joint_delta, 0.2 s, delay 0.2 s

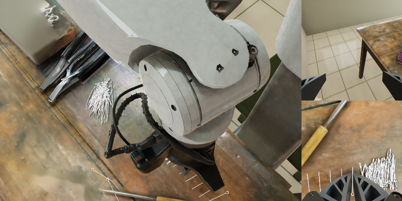R joints -16 -56 -27 -122 155 -18 -68, 204 -52 15, 0 0 -100, -19 -98 0, 1. L joints 130 -63 -167 -127 -15 48 -82, 254 423 289, 76 -30 -58, -37 -93 -1, 90. Camera 356 36 538, -30 -34 -89, -75 66 0

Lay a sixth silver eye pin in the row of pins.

R497498498501498499501515
